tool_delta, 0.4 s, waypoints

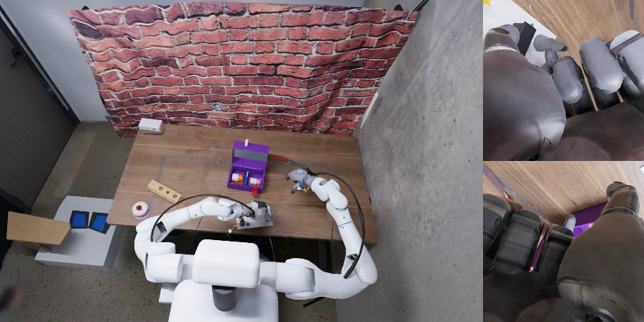R 280 1264 693, 0 100 0, 13 1 -99, 49, tips -65 -135 235, -61 -194 236, -28 -144 134, -8 -148 132, 10 -153 129. L 90 1336 594, -10 74 67, 99 -2 16, 38, tips -69 142 219, -69 189 220, -32 146 135, -10 144 129, 6 152 117. Camera 1440, 2 83 56, 100 -2 0

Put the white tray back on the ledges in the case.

R500500500500500500503t500500500i500501500 L466501540498506506503t500500500i500500500m500500500r500500500
